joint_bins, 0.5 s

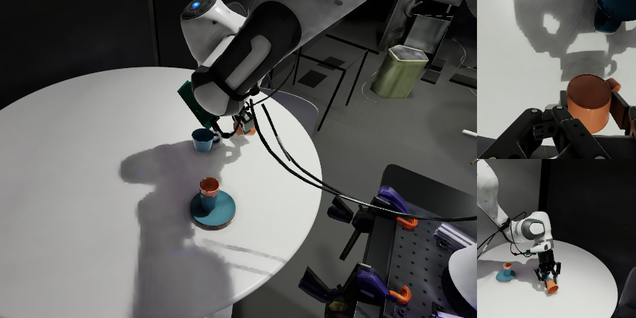R joints 31 47 -41 -108 8 138 114, 589 -163 57, -13 -40 -91, 86 -50 10, 48. Camera 338 429 519, 28 -68 -68, -88 -46 10

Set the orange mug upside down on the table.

66 105 175 122 186 144 70 111
